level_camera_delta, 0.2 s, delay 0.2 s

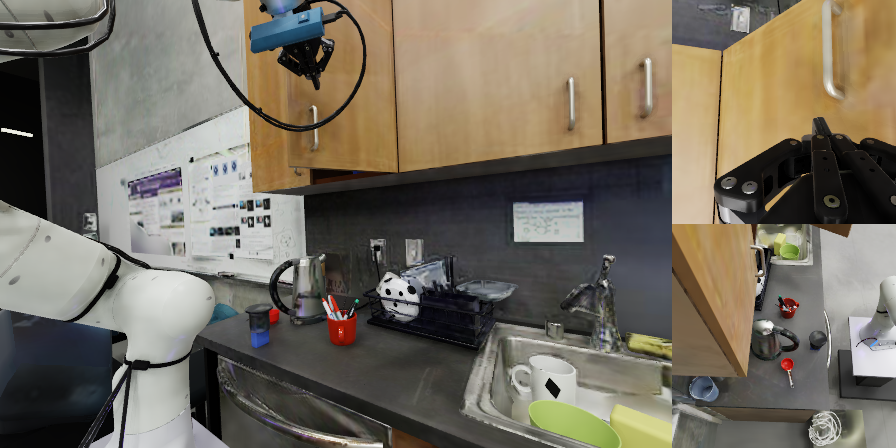R -32 -319 634, 23 47 85, -96 0 26, 0. Camera 377, 0 2 100, 100 4 0

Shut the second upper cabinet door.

R480501545500498500500
